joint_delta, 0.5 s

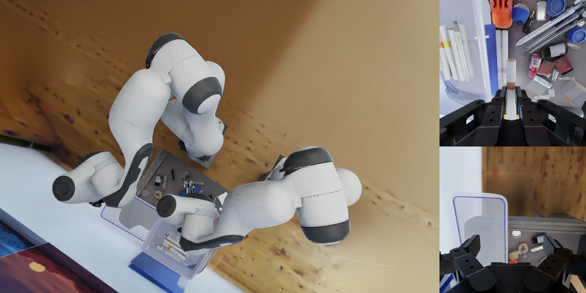R joints -9 -24 -17 -153 -9 129 26, 347 -400 225, 0 0 -100, -100 1 0, 85. L joints 6 -2 -55 -145 20 135 -21, 312 -67 137, 14 25 -96, -99 1 -14, 12. Camera 139 -35 1259, -14 -8 -99, -49 87 0

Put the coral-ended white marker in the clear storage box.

R500500500500500500500501 L509667546661596401511488
